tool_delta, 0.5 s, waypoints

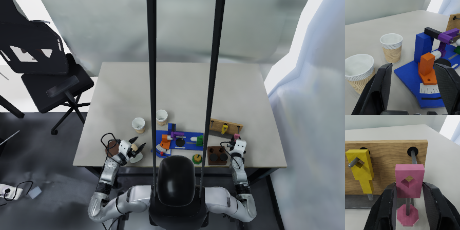R 316 966 433, 21 19 96, 98 0 -22, 24. L -172 906 392, 64 17 75, 76 -1 -65, 47. Camera 1061, -1 86 51, 100 2 0

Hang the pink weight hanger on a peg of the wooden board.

R505506502498502500489 L500500500500500500501
